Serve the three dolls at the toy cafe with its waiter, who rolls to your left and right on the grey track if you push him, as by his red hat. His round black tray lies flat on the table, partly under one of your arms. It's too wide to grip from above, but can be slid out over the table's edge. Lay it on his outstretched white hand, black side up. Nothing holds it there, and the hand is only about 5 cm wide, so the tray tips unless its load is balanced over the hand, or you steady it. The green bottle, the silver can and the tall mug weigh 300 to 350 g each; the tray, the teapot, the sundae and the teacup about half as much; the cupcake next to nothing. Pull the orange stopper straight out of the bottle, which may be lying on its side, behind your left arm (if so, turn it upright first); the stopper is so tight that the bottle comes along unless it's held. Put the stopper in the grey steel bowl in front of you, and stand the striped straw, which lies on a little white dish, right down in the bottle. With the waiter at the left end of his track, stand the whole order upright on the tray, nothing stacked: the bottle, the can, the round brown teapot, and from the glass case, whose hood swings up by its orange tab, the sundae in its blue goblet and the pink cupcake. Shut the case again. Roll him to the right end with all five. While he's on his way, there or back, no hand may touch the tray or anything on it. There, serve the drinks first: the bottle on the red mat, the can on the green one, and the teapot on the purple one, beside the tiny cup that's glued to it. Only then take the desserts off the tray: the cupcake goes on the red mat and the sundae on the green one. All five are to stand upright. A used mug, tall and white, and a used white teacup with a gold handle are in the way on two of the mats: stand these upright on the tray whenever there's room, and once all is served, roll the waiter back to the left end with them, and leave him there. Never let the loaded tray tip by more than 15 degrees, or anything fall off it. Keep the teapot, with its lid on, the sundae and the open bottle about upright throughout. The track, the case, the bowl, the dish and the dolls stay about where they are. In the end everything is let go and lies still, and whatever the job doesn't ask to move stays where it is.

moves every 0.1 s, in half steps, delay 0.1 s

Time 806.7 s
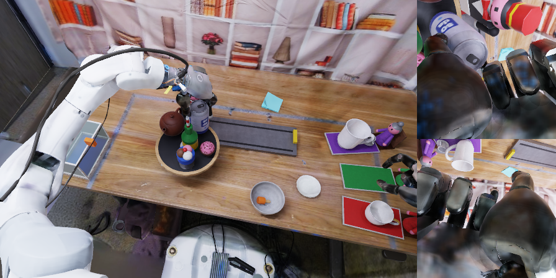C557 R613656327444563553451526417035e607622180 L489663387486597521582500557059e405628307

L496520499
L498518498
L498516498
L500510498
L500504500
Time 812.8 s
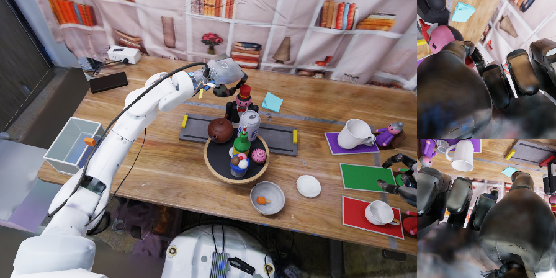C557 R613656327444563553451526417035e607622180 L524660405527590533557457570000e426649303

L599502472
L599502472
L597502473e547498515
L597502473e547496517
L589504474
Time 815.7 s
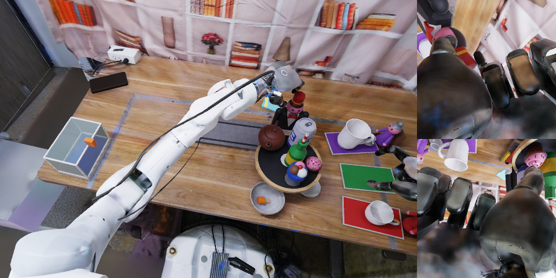C557 R608657332443569545460525412077e613619188 L562658397527591532558458570040e448650308

R421492601481458469509 L418446493497492494511
R415492606481454467500 L389470479496486490500
R422492599483458470500 L372498469494480489500
R435496589484462472500 L369510462490480487500
R449500573486468476500 L369512462490482487500
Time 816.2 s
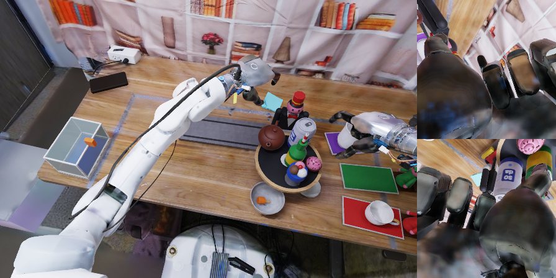C557 R590656353450585516496516401092e631606221 L542650393530590532550457575057e436654301

R462494565488474478500 L365512464492480489500e413518408
R458492567489474479500e494592632 L365512464492480489500e416510404
R441486578486468478500e481614663 L367512462492480489500
R426494582489466479500e472610668 L365512464492480489500
R412500585491464481500e464590670 L365514464490480489500
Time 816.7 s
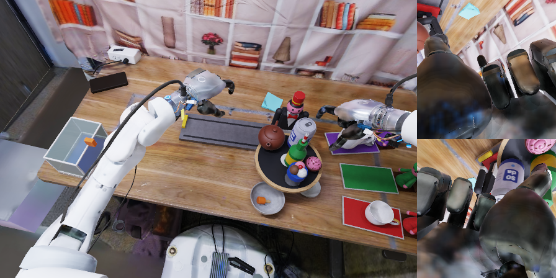C557 R586659362460592500511505401092e632609241 L507651383536588530531459586057e415658276

R416494570494468485500e467558641 L361514465490478489500
R435486549498478490500e476528595 L363512465493478491500
R468480525504492497500 L363512463493480491500
R501494506 L363512463492480489500e470474395
L359512465490478489500
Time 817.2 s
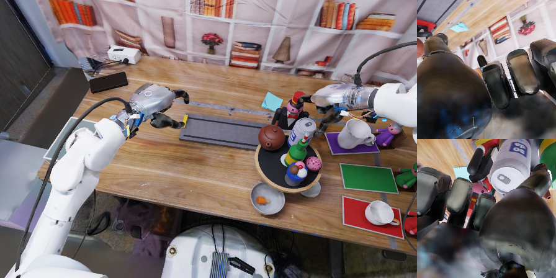C557 R576659372468594492526501403092e628620260 L475653374541586529512463592057e406656250

L361514463491478491500
L361512463493480491500
L361512463491480491500
L367510468491480491500
L378510470493480491500
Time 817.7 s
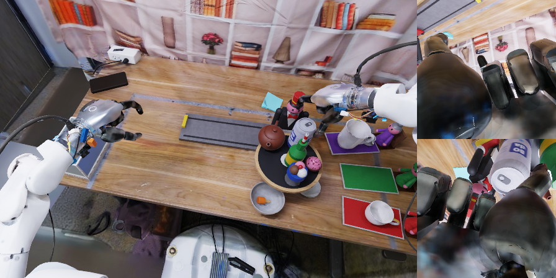C557 R576659372468594492526500403092e628620260 L444655365545584530494470595057e403651231

L405508476495484495500
L426506481495488497500
L462502490
L483502497
hold
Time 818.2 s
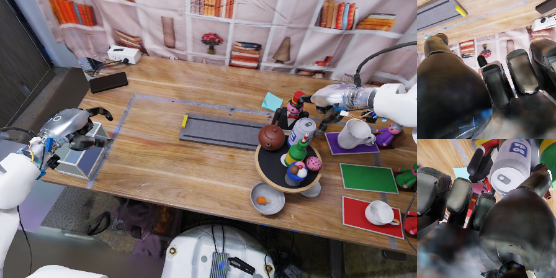C557 R576659372468594492526500403092e628620260 L426656360546583531483474595057e403648223

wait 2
R500516500
R500526502
R500530498
R500526500
R500522500
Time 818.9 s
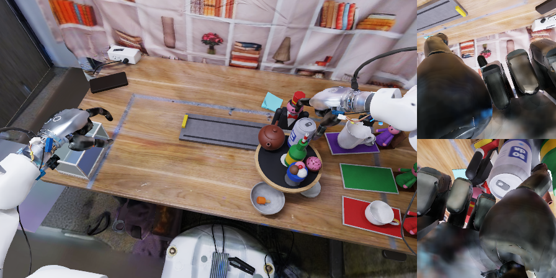C557 R576663372468595492526500403092e627621260 L426656360546583531483474595057e403648223

R500518500
R498516500
R498516500
R498516500
R500512500
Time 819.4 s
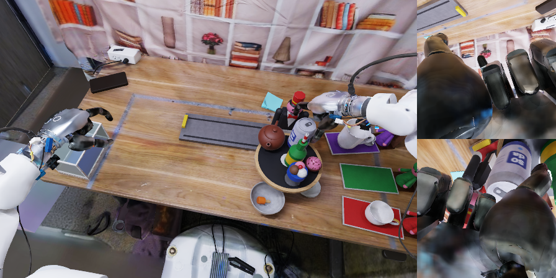C557 R576667372468595492526500403092e627622259 L426656360546583531483474595057e403648223

R500506500
hold
hold
hold
R500500502500498500460
R500500500500498500460
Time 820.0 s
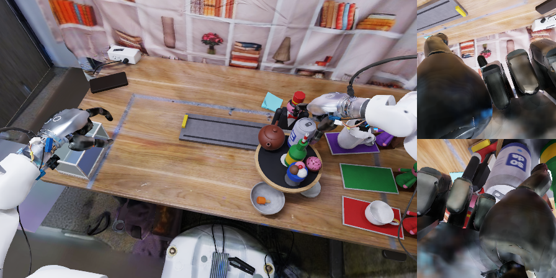C557 R576668372468594492526500403092e627622259 L426656360546583531483474595057e403648223

R500498502500500500460
R500498500500500500460
R500498500500500500460
R500498500500500500460
hold
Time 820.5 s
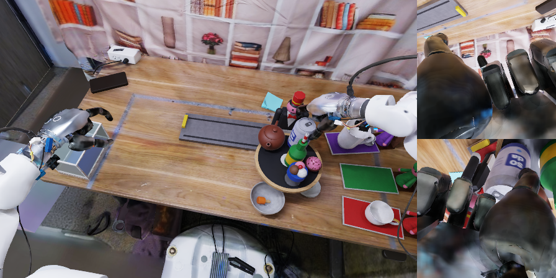C557 R576668372468594491526500404058e627622259 L426656360546583531483474595057e403648223

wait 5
R500476500
R502454500
R544456495502506500490
R585472489504512499490
R620498479502516498490
R629514474500516498490e513478443
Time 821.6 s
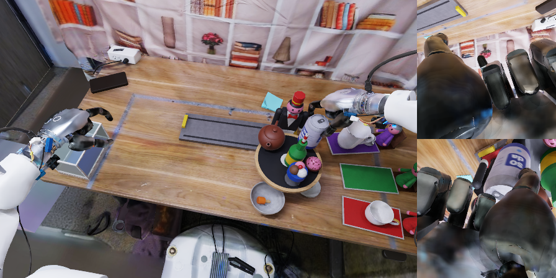C557 R586662369467594493522500402058e630617255 L426656360546583531483474595057e403648223

R631522471500516498490e506492448
R627526472500516500490
R625534472500516500490
R625542470500516500490e498516472
R621552469498516500490e491538481
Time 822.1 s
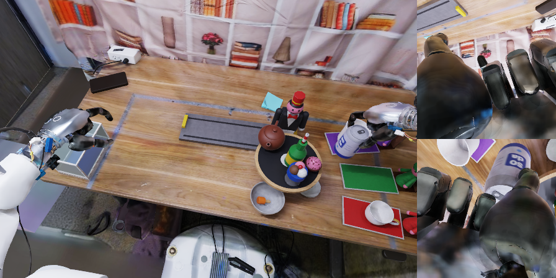C557 R616668363468595497510500400058e632613244 L426656360546583531483474595058e403648223

R615556472500516502490
R610558477500516502490
R609560475500516502490e491532507
R603562476500514502490e491534518
R594554481503514504490
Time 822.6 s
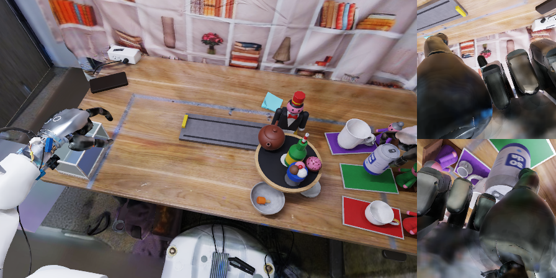C557 R644684355468595500497499400058e630620243 L426656360546583531483474595058e403648223

R564544492502510502490
R534546495
R506526501
R500508502
R501494504
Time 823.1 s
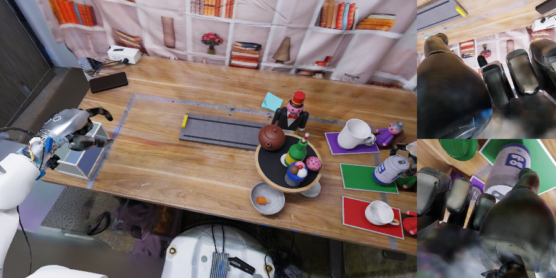C557 R655694353468595502492499400058e628623247 L426656360546583531483474595058e403648223

R500496502
hold
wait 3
R500508500
R498514500
R498518498
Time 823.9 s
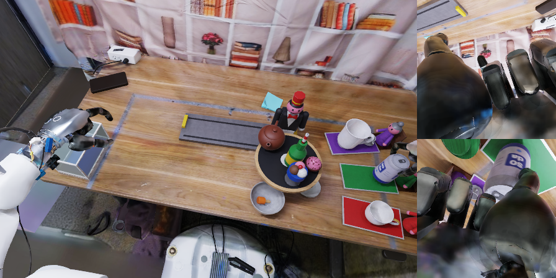C557 R656694354468595503492500400058e628623247 L426656360546583531483474595058e403648223

R498518498
R498518498
R498516500502500502490
R498512500
R500508498
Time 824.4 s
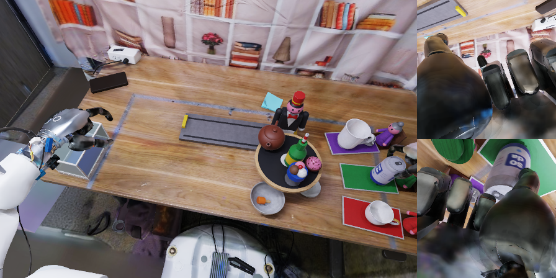C557 R655698354467594503492501400058e628625247 L426656360546583531483474595058e403648223

hold
hold
hold
hold
R500502498498500500540
R500502498498500500540
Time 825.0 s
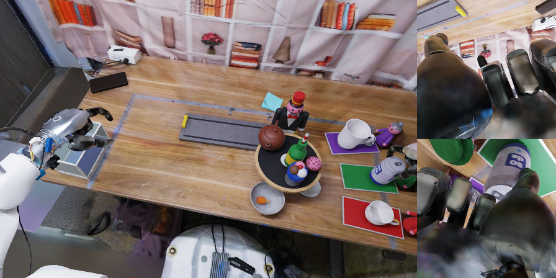C557 R655698353467594503492501400059e628625248 L426656360546583531483474595058e403648223

R500500500500500500530
R500504498498500498505
R499504496
hold
hold
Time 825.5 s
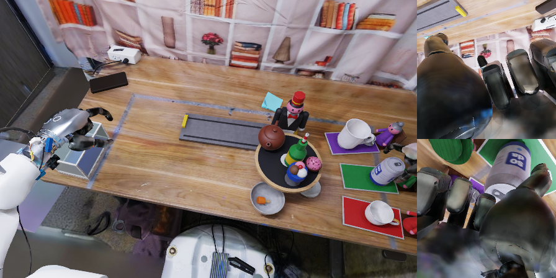C557 R655698354467594503492500400092e628625248 L426656360546583531483474595058e403648223

hold
hold
R500478502
R500458500
R495438483502508498500
R490432463499514496500
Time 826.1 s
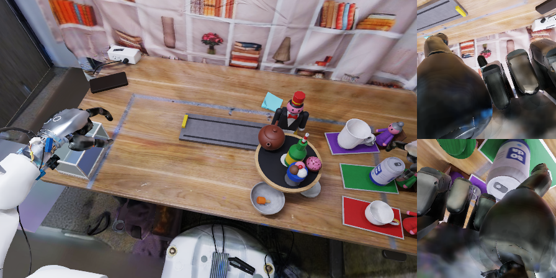C557 R655692354467594504490500400092e628624244 L426656360546583531483474595058e403648223

R473456417495522491500
R462476386492532487500e467540339
R452490362490544485500e441566327
R448484360494550487500e427562341
R445510391496554484500
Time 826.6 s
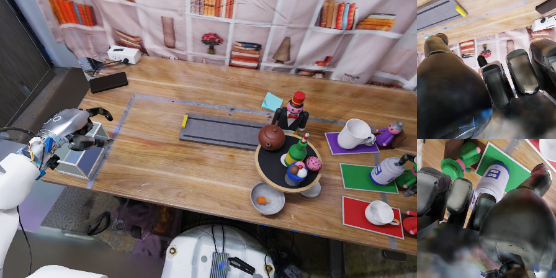C557 R649685333478597506463497407092e623628216 L426656360546583531483474595058e403648223

R441542422494556485500
R434572456492548489500
R434588478493542493500
R450582494493526497500
R460570502496510503500
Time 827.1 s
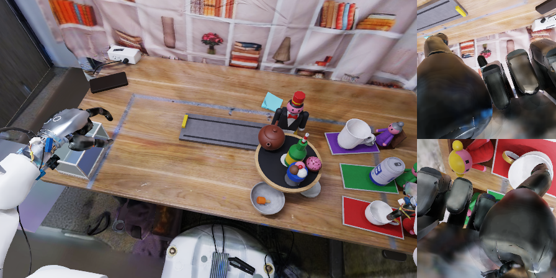C557 R641696317496600507425502433092e614638206 L426656360546583531483474595058e403648223

R486538500
R494516501e505496505
Re509492503
hold
R502506498
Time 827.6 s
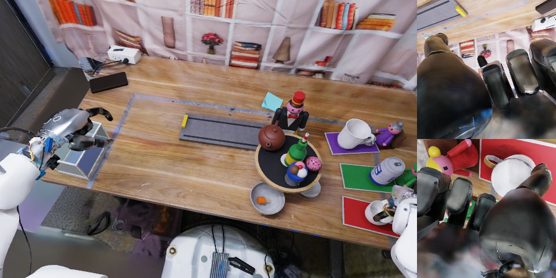C557 R638702318495600507423501436092e614640209 L426656360546583531483474595058e403648223

R501506496
R500504498
hold
hold
hold
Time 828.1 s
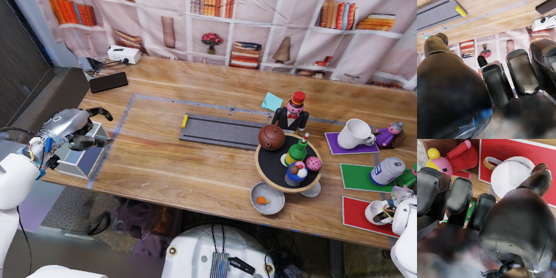C557 R638703318495600506423500436092e613640209 L426656360546583531483474595058e403648223

hold
R500514500
R498524498
R497530496
R498524498
R500518498
R500516498
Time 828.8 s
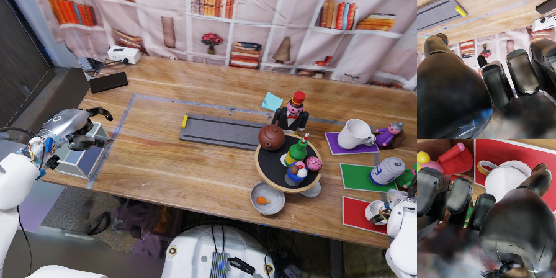C557 R637708317495600506423500436092e612642209 L426656360546583531483474595058e403648223

R500514500
R500514500
R500514500
R500508498
R500504500
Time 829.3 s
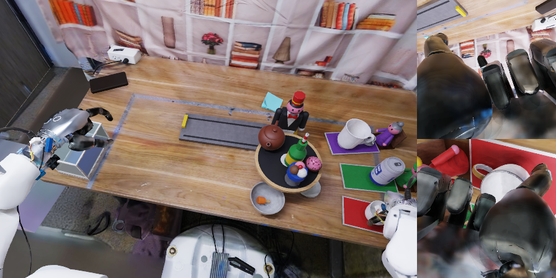C557 R637711317495600506423500436092e611643209 L426656360546583531483474595058e403648223

hold
hold
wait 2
R500498500500500498460
R500498500500500500460
R500500498498500500460
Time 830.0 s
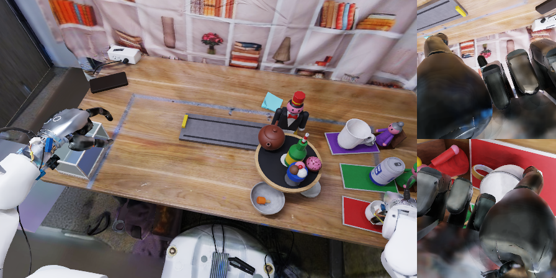C557 R637711317496600506423501436069e611643209 L426656360546583531483474595058e403648223

R500500500500500500460
R500500500500498500460
R500500500500500500460
hold
hold
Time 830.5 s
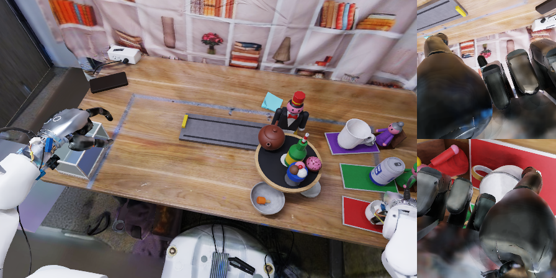C557 R637711317495600506424500436068e611643209 L426656360546583531483474595058e403648223

hold
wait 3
R500476500
R498452500
R472422515502484498490
R445408527504472497490
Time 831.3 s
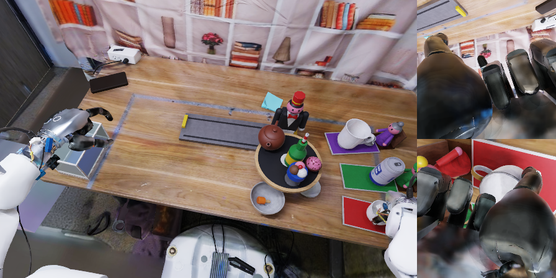C557 R636706317495600504424499435068e613641209 L426656360546583531483474595058e403648223

R422404532502462500490
R416404533502460500490
R414400536504458497490e536448513
R412400536504458497490e538448522
R414400536503458495490
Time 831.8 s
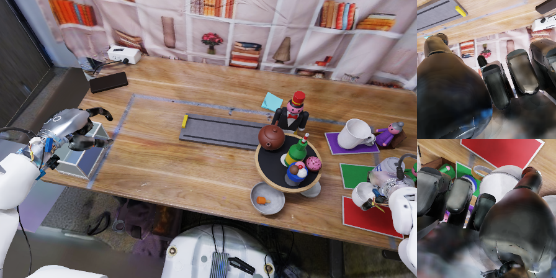C557 R615685324492600502449498414068e620631210 L426656360546583531483474595058e403648223

R414400536503458495490
R415398540506458497490
R415396542506460497490e535446555
R417396541506460497490e536434565
R417394541507458495490
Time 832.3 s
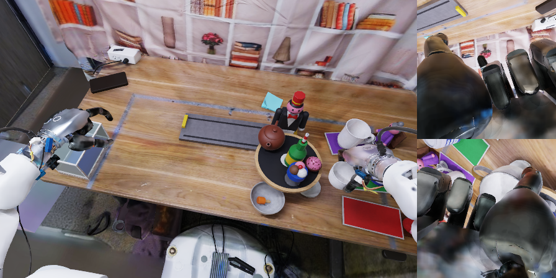C557 R592664330490600498483497401068e627620221 L426656360546583531483474595058e403648223

R418394543507458495490
R418394543507460495490
R422396545507460495490
R422398545507460495490e511416581
R420408545508460497490
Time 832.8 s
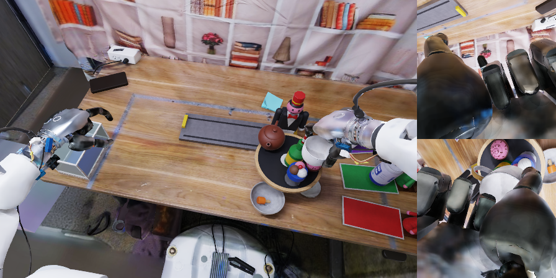C557 R569642338491600497519498402068e633601238 L426656360546583531483474595058e403648223

R396408545504452499490e491554665
R379454543502446500490e485572660
R366496547504440499490e475574654
R390552533504452497490e479554598
R431598515502472498490e487540534
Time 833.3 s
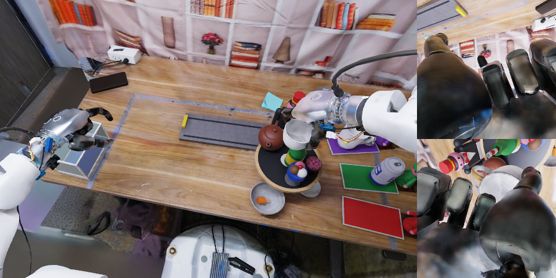C557 R554638346492600498543501410068e632607255 L426656360546583531483474595058e403648223

R477618495496490499490
R496620490
R498618490
R498618490
R498598490e488550478
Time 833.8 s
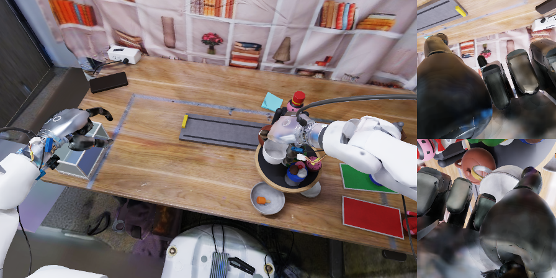C557 R549664348494600498551502414068e630616256 L426656360546583531483474595058e403648223

R498580490e487548480
R495540493
R498512498
hold
R499496504
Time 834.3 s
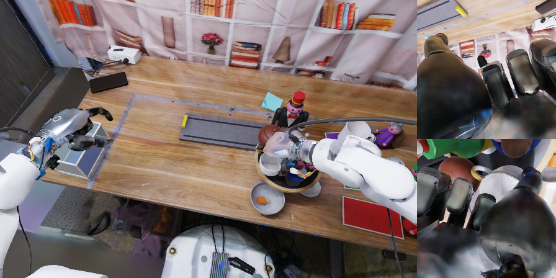C557 R549677346494600496551499414068e628622253 L426656360546583531483474595058e403648223

R498496502
R500496502
R500496502
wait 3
R500508500
R500514498
R501518496
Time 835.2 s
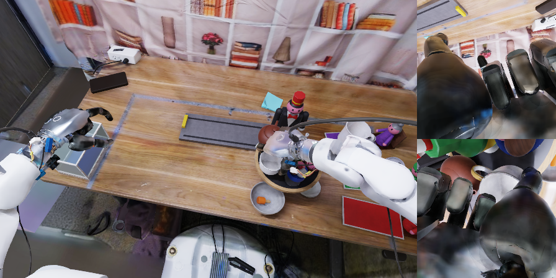C557 R549677347494600497551500414068e628623252 L426656360546583531483474595058e403648223

R501520496500502502490
R504520497e494520489
R503520495e492524489
R500512498
R500506500
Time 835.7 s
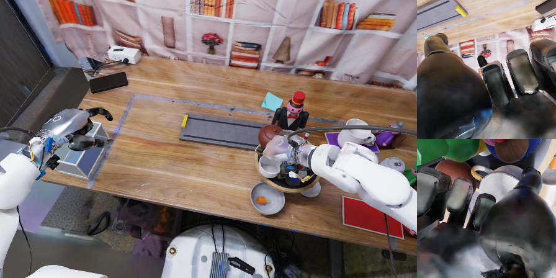C557 R549681346493600497550501414068e627625250 L426656360546583531483474595058e403648223

hold
hold
hold
R502500500498500500520
R502500500498500500520
R502500500500500500517
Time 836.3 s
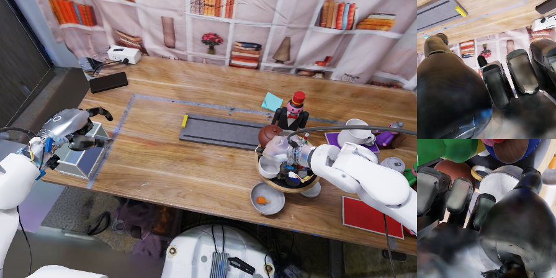C557 R549681346493600497550501414073e627626250 L426656360546583531483474595058e403648223

hold
hold
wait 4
R498478500
R498456500
R503424506
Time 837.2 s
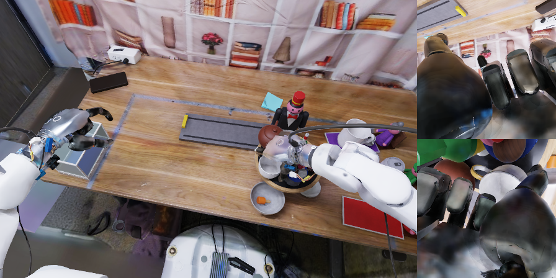C557 R549679345492600496550500414082e627625251 L426656360546583531483474595058e403648223

R505404507
R527394520e505482517
R547394531504502497500e506476513
R584420548504506499500
R610446558506506499500
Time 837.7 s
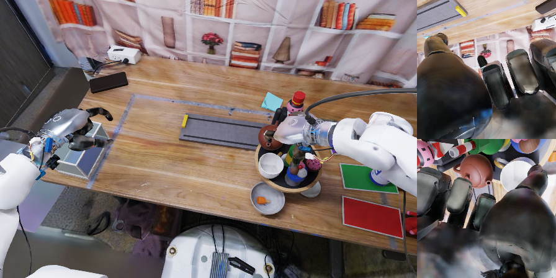C557 R554658347492600495551500414082e629620254 L426656360546583531483474595058e403648223

R631472559502508498500e506486487
R632486554500506498500e498508500
R626502555500506502500
R624512556500506502500
R624528554500508500500
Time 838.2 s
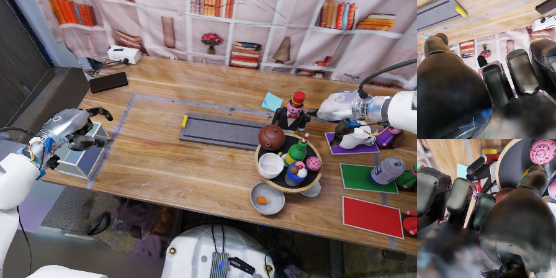C557 R583653360493600497548501413082e630616253 L426656360546583531483474595058e403648223

R619542550500506500500e489522532
R612558545e484528539
R602566547499504504500
R598572543498506502500
R593578540498506502500
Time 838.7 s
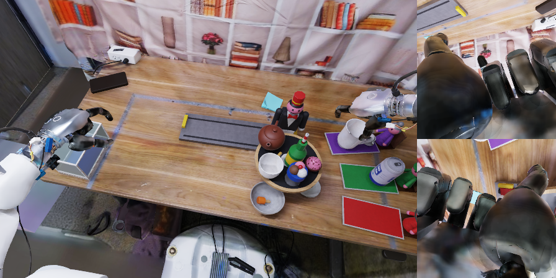C557 R612666372494600498546501411082e627619262 L426656360546583531483474595058e403648223

R589580539
R587580539
R579570538499504504500
R569560538499504504500
R542550526
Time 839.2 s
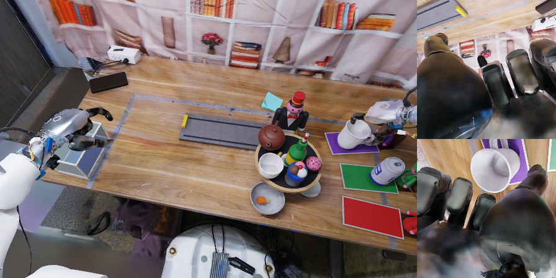C557 R636687381495600498544500410082e622617277 L426656360546583531483474595058e403648223

R518542513
R505524507
R502512500
hold
hold
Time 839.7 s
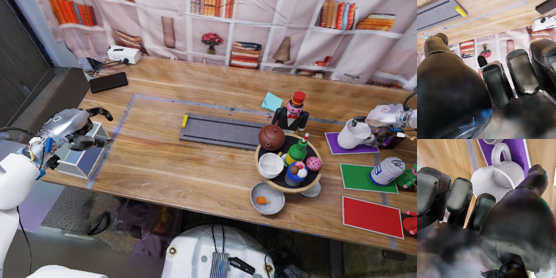C557 R639693384493600497543501410082e618612287 L426656360546583531483474595058e403648223

hold
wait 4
R500500500500502500470
R500500500500502500470
R500498500500500500488
hold
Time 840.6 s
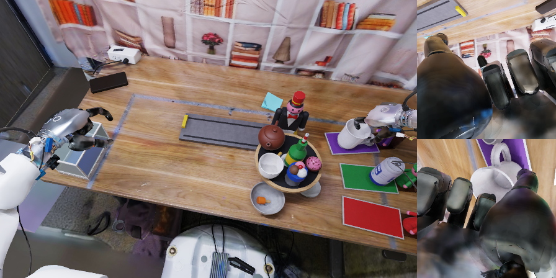C557 R639694384493600497542500409052e618612287 L426656360546583531483474595058e403648223

hold
hold
hold
R498516498
R500526500
